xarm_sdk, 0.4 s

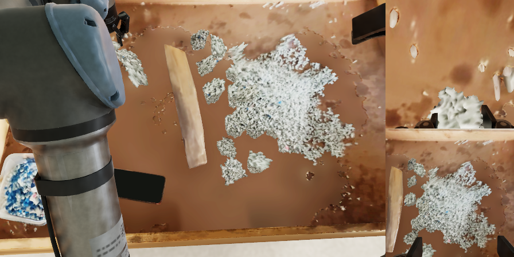R 380 -307 433, 49 0 -87, 1 -100 1, 88. L 742 182 29, -1 0 -100, 58 -82 -1, 52. Camera 67 6 767, 46 -6 -89, -7 -100 3
right.set_servo_cartesian([379.7, -307.2, 432.9, 179.2, -29.1, 1.2])
right.set_gripper_position(849)
left.set_servo_cartesian([742.3, 182.4, 29.2, -179.7, 0.2, 35.2])
left.set_gripper_position(508)

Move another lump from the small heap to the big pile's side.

right.set_gripper_position(850)
left.set_servo_cartesian([659.2, 126.4, 92.3, -179.7, 0.1, 33.2])
left.set_gripper_position(114)
